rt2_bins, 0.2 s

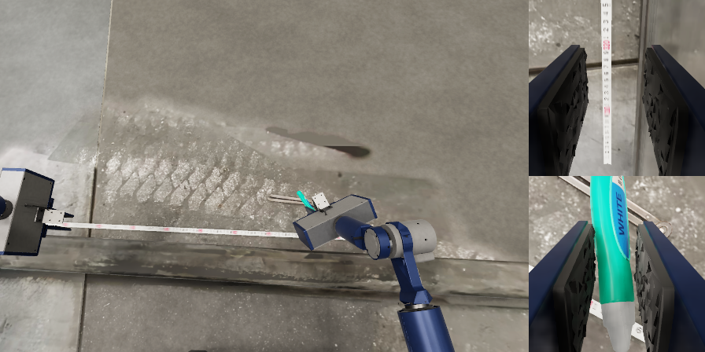R 538 -119 146, 40 19 -90, 44 -90 1, 16. L 480 465 215, 8 1 -100, -100 1 -8, 23. Camera 343 -1 910, 35 1 -94, 2 -100 0

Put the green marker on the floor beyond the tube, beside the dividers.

0 139 90 121 131 126 108 255 128 128 128 128 128 128 189
